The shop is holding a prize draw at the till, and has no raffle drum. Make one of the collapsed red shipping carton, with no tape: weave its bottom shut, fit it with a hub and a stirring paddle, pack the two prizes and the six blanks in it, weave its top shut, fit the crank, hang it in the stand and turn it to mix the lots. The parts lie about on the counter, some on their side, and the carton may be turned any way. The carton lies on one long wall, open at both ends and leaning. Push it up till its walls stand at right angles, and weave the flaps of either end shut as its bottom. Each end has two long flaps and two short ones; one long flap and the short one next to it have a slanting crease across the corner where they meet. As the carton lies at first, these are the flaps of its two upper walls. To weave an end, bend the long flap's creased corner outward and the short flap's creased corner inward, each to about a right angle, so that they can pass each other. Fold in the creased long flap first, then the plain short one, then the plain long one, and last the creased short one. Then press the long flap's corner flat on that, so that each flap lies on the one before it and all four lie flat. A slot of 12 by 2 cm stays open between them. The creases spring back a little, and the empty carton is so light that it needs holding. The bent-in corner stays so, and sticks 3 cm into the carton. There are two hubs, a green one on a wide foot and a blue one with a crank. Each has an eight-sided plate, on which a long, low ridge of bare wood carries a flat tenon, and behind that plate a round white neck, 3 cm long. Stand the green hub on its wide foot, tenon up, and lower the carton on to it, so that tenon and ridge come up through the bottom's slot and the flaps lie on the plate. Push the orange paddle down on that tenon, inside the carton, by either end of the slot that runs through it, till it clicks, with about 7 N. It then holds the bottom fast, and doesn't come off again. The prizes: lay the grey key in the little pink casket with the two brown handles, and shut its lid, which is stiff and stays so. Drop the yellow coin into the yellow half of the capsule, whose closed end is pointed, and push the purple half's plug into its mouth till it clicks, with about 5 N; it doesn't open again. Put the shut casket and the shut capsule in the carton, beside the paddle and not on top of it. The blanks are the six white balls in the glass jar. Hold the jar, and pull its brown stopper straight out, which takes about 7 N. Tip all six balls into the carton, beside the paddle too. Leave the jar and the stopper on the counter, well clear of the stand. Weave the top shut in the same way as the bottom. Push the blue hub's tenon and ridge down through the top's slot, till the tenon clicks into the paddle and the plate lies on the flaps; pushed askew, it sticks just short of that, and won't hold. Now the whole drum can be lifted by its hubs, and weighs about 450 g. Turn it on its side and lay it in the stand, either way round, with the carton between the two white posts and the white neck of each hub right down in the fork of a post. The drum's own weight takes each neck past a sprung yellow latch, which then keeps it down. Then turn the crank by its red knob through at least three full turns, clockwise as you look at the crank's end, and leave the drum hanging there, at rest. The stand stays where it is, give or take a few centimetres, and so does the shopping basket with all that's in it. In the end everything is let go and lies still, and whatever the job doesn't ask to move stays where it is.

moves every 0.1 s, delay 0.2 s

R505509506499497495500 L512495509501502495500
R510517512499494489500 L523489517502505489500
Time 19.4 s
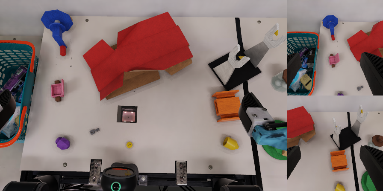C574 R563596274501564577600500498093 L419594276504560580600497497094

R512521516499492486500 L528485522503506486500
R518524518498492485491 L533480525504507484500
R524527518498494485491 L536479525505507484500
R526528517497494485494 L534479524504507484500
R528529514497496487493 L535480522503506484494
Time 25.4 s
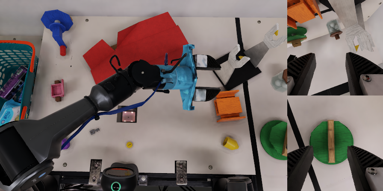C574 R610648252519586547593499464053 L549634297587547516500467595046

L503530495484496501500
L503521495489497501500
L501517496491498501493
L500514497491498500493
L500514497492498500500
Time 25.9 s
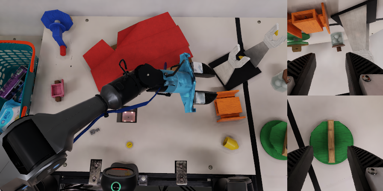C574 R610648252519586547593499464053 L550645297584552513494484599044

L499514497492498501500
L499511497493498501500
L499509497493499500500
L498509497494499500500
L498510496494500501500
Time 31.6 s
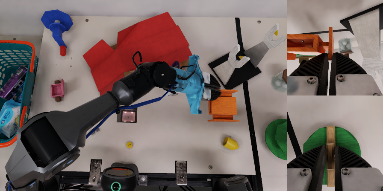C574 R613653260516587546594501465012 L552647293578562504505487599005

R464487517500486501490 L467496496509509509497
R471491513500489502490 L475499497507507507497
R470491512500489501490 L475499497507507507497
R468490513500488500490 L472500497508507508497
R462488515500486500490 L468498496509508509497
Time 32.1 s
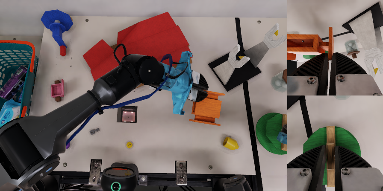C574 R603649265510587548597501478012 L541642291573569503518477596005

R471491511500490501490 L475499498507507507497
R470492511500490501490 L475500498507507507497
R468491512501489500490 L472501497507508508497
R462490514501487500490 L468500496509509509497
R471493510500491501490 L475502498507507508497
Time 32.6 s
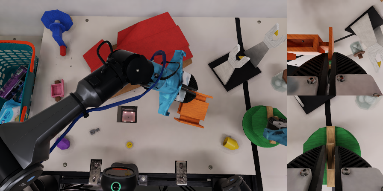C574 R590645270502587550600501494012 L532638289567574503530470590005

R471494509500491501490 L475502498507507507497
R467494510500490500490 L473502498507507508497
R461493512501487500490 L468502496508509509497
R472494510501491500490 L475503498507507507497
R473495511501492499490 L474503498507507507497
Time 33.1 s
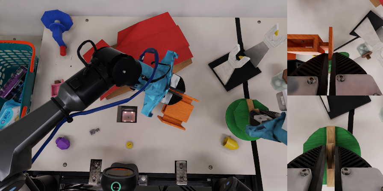C574 R576642275493587549599502512012 L522635287561579504542464583005

R470494512502491499490 L473504498508508508497
R463494514502490499490 L469504497509509509497
R473495511502493500490 L475504498507507508497
R473496511502493500490 L474505498507507508497
R469498512502492499490 L472505498507508508497
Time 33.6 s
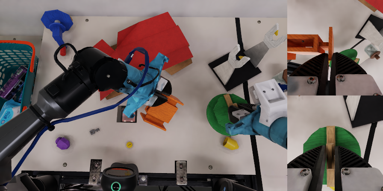C574 R561640278484587548596502528012 L512633286554584507554459573005

R462499513502490499490 L469506497508509509497
R472500511501494500490 L475506498506507507497
R472501511501494500490 L475506498507507508497
R467503511501493500490 L473507498508508508497
R460503512502490499490 L469507497509509509497
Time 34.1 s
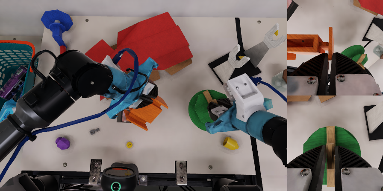C574 R547639281478586546592502540012 L502632284548587510565457563005

R471503511502493500490 L475507498507507508497
R470503510502494500490 L475507498507508508497
R466505510502493500490 L473508498507508509497
R458506510502492500490 L468509497508510510497
R469505509502494500490 L475509499506507508497
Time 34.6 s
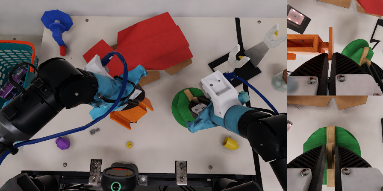C574 R534640283473586543586502550012 L493632282542590515574457551005

R469506508502495500490 L474509499507508508497
R465507507502494500490 L473509499508508508497
R458509507502493500490 L469510498509510509497
R468507507502495501490 L476509500507507507497
R468508506502495501490 L476509501507508507497
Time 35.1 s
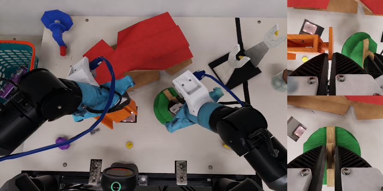C574 R519643284469586540581501559012 L483632280536591519583460538005

R464510505502494500490 L474510500508508508497
R458512504503493500490 L470511500510510509497
R468509504502495501490 L478509502508507507497
R470514505502496501490 L475510502509509508497
R468519506502496501490 L469511501511511509497
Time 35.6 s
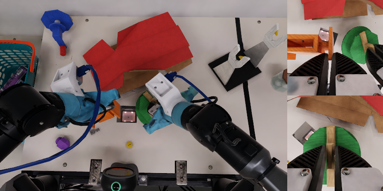C574 R505647284466586538575501566012 L472634278529592524590465525005

R471519506502496501490 L471511501511510509497
R479521507502497501490 L468513501512511510497
R488522508502499501490 L464514501513512510497
R493518507 L471513501511511509497
R497519504 L469514501511511509497
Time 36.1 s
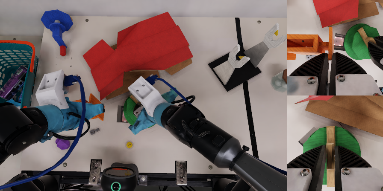C574 R495654285464586537572501569012 L460637276524592533596472509005

R499521502 L467515501512512510497
R500518502 L472513501511511509497
R500513501 L472514501510511509497
R500508501 L474514502510510508497
R500506501 L474514502510510508497
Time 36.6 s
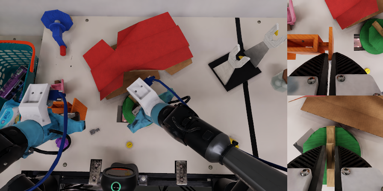C574 R494660287463585537573501569012 L447641274519589542598483492005

R500506501 L482511502508508507497
R501506500 L486509503507507506497
R501505500 L488508503506506504497
R501504500 L488508504505505504497
R501504499 L491508503504505504497
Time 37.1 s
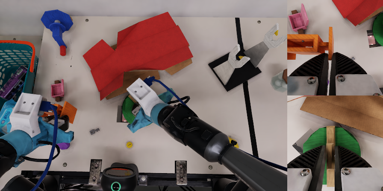C574 R494660287463585538573501569012 L438645272517586548598492481005

R501503499 L494507503504504503497
R501503499 L494507503504504502497
R501503499 L494507503504504502497
R501503499 L494507503504504502497
R501502499 L497505503503503501497
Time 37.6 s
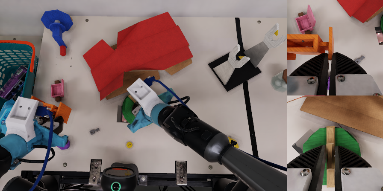C574 R494660287463584538573501569012 L434647272515584551597497476005

R501502499 L499503504
R501502499 L501502504
R501502499 L501502504
R501502499 L501502504
R501501499 L501502504
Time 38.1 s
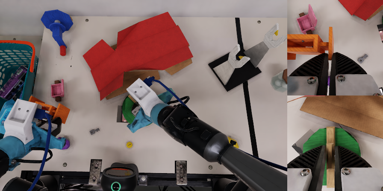C574 R494661287463584539573501569012 L433648272516584552596499473005

R502501499 L501502504
R501501499 L501501502
R501501499 L500501501
R501501499
R501501499
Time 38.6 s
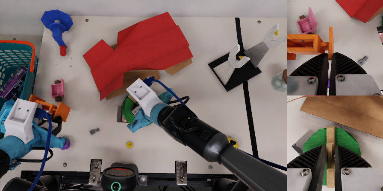C574 R494661287463584539572501569012 L433648273516583554596499473005

R501501499
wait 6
R501501499500500500529 L497511500501501501497
R501501499500500500529 L493522499502502502497
R506486496501500501522 L495525499
R508466496502501503505 L498522500
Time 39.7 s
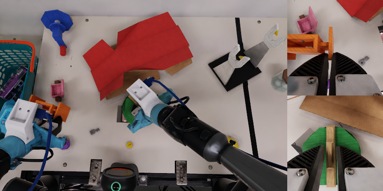C574 R494662286464585537572500569027 L432650273516583554596499473005

R510455495503501504500 L500516502
R512453506504506509500 L501514502
R512453518505511514500 L501514502
R510460524505515518500 L500510501
R508467525505517520500 L500505501
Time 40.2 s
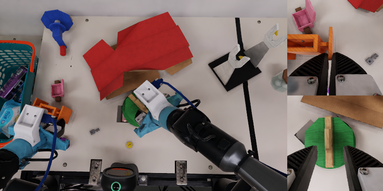C574 R500655283465586537575502567040 L431659273516582555596501471005

R506474523506517521500 L500502500
R505478521506518521500
R505479520507518521500 L501502500499500500521
R504479520507519521500 L501501500499500500521
R504480519507519521500 L499487494499499499516
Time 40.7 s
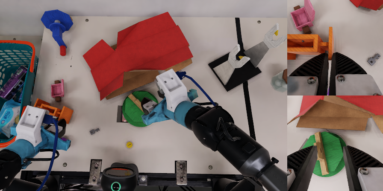C574 R505649289456577547585519549040 L431660273516581556596501471007

R504481518507518520500 L498473488498498499500
R503481516506515517500 L498469486497498499500
R504482516506515516500 L502472490496494493500
R505482516506517517500 L507478494494492489500
R506482517507519519500 L513482498492489485500
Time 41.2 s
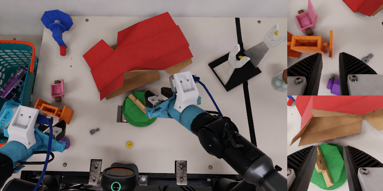C574 R507648293453567558588536530040 L431653271517581556596499473025

R505481517507520520500 L517484501491488482500
R505481516508520521500 L518485504491487481506
R506483516507520520500 L518485506491487480506
R506486515507520520500 L519483507491487479506
R506488515506520520500 L519481508491487479500
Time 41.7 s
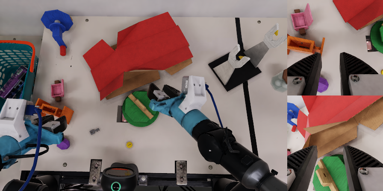C574 R509647297456554571583555509040 L436645273526581553597477488028

R507488514506520520500 L519480510491488479500
R507488513506520520500 L519479511491488479500
R507489513506520520500 L518478512491489479500
R508490512505520520500 L518476513491489478500
R508490512505521520500 L517474514492489478507
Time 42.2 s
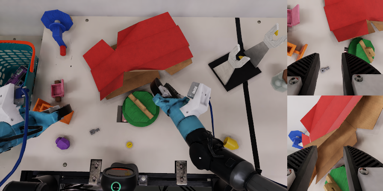C574 R511648300464542583567573492040 L443637278538577551586451509033

R508490511506520520500 L517473515492490478507
R508490511506520520500 L516471516492491478506
R508489511506520520500 L515470517493491477500
R507489511506520520500 L513469518493491477500
R505487511506520521500 L512468518494492477500
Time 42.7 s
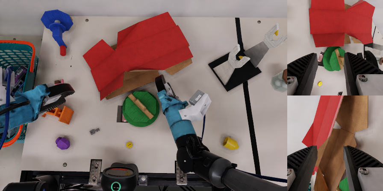C574 R513650302479534592545587478040 L448627287551569552565430528040

R505487511507520521500 L510465519494492477505
R505488510506520521500 L509464520495493476505
R504487508506514515500 L507465519495494477505
R502487506505509509500 L506468517496496480500
R501486505505504504500 L505472513496497483500
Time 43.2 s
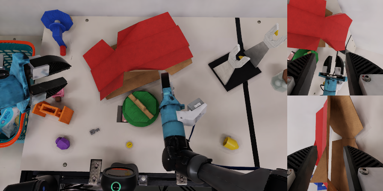C574 R515651305496529596516595472040 L450615297561555557536416541046

R500486504505502502500 L505481505498499489500
R499486504505502502500 L504485503498500491500
R499486504505502502500 L504486502498501491500
R499488503504501502500 L504485503498501491500
R500493502 L504486502499501492500
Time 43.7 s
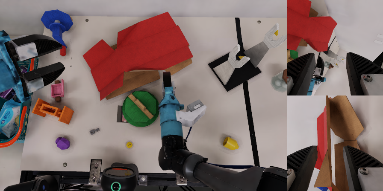C574 R516650305499527596511596473040 L449607303566545561518413546047

R500496501 L505487501499501493500
R499497500 L505488500499502494500
R499498500 L504489500499502494500
R500498500 L504489500499502494500
L505491499499502495500
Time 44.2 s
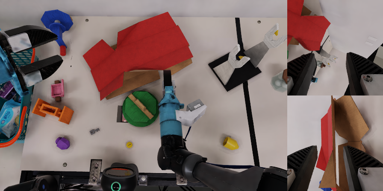C574 R516648306500525597510596475040 L449603306567540562509412547047

L506493497499503496500
L506495495499503497500
L505496495499503498500
L505496495499503499500
L506496495499503499500
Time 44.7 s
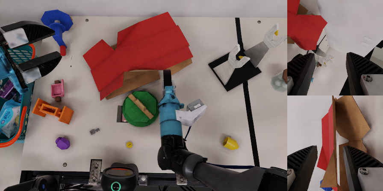C574 R516648306500524597509597476040 L449601308568538563505412547047

L505497495
L503499497
L501500498
hold
hold
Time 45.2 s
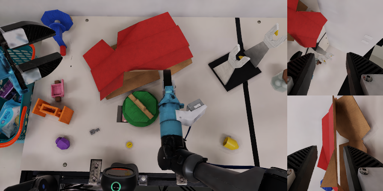C574 R516648306499524597509597476040 L450600306570537561505412548047

hold
R502503512
R503506523501499499500
R502509532
R498512535
R496512536
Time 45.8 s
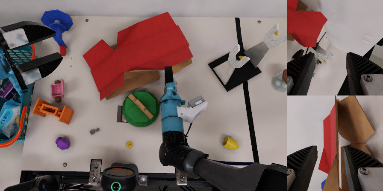C574 R517648310499523597510597478040 L450600306570537561505412548047

R496512536
R496512535
R497513535
R497512531
R498511528
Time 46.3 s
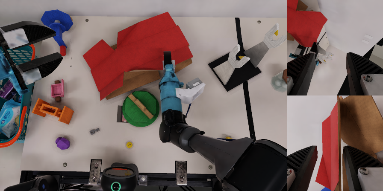C574 R517651324499522597510597478040 L450600306570537561505412548047

R498509518
R499508510
R499507504
R498506508499500500488
R497505513499500500488
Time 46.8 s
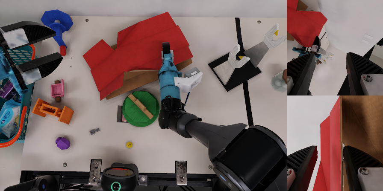C574 R516653332498523597510597478040 L450600306570537561505412548047

R497504511499500500493
R497503511499500500492
R497502510499500500492
R497501511499500499495
R498502509
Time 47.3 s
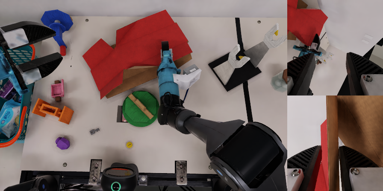C574 R515653335498522597509597478024 L450600306570537561505412548047

R498501509499500499491
R498501509499500499491
R497500510499500499495
R498500508
R499501506499500499487
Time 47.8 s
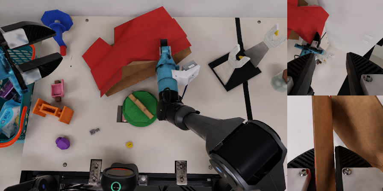C574 R514652337498523597509597478013 L450600306570538561505412548047

R501503504499501499487
R501503504
R501502504
R501501504
R502501503
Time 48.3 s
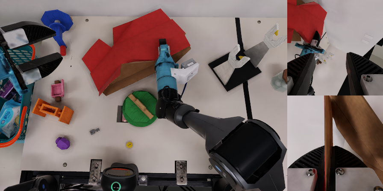C574 R513652338497523597511597477003 L450600306570538561505412548047

R501501502
R501501501
hold
hold
hold
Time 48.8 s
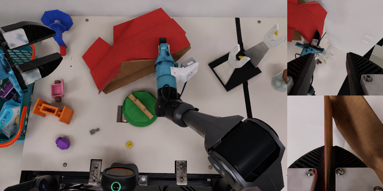C574 R514652339498523597510597477003 L450600306570538561505412548047

hold
R500486499
R501471499
R501458499
R501462500
R495461497501496500498
R488461494499492499498
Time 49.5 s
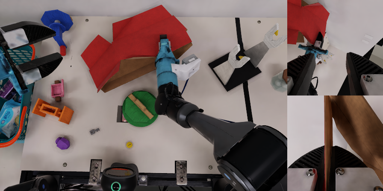C574 R514645339499525597511596476003 L450600306570538561505412548047

R489469495499493499498
R481474491498488498498
R474480487496483496498
R468481482494478495498
R466480479495476494498
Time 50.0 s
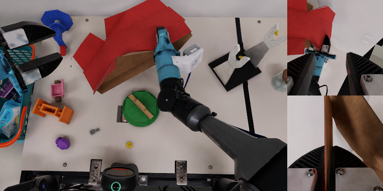C574 R509635337489528595515595474003 L450600306570538561505412548047

R469481476495476493498
R472483474495476493498
R476485472494476494498
R480487471493476495498
R485489471492476496498
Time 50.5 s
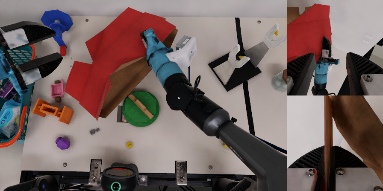C574 R497630329463539584531591472003 L450600306570538561505412548047

R488490470490477497498
R493490473489478502498
R496489475487480506498
R500486483486483511498
R502483489485486515498
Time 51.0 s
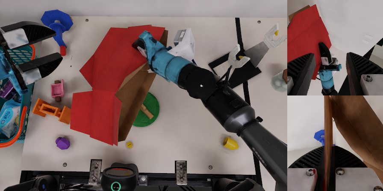C574 R493628320442552562543585470003 L450600306570538561505412548047

R506482499486491519498
R509483506486494521498
R511483511489497520498 L515501497499505499500
R512482514491499519498 L530501494497510498500
R512482514493500518498 L542502492496514497500
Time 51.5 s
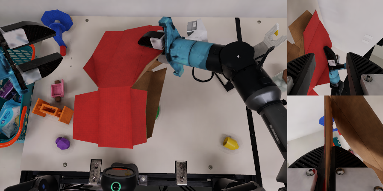C574 R497623320424547545529587459003 L450600306570538561505412548047

R516481518493501519498 L530503496496510497500
R518480519494502519498 L516503499497505498500
R517481517495502517498 L506502501
R515483514497502515498 L503501501
R511485510498501512498 L503501501
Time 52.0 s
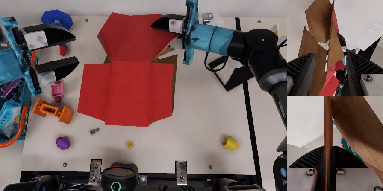C574 R506617329417532545507586450003 L460601304577538551509414550047

R509488508499501510498 L503501501
R507489506499500509498 L502500502
R505490504499500508498 L501500501
R503490502499500507498
R502490501499499507498
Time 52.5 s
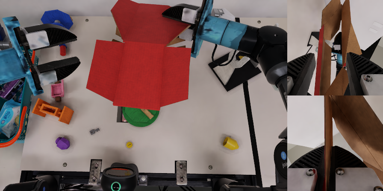C574 R512615335416523549494585448003 L461601304578538550509414550047

R502490501499499507498
R503491502499499507498
R502492501499499506498
R499492499500499504498
R497493497500499504498
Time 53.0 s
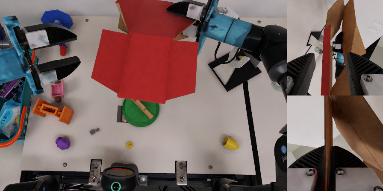C574 R514613337416519550488584448003 L461601304578538550509414550047

R496493496500498503498
R496493496500498503498
R497494496500498503498
R497495496499498503498
R498496497
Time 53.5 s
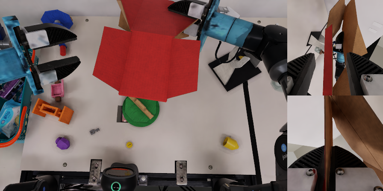C574 R515613338415518550487584448003 L461601304578538550509414550047

R499497498
R500499500
hold
hold
hold
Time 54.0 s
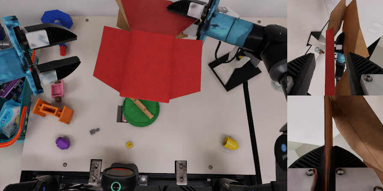C574 R514612337414516549486584447003 L461601304578538550509414550047

hold
L513498493498503500500
L527495486497506499500
L528495484496506499500
L528499491498504500500
L528503499499502501500
L529509508
L528514514
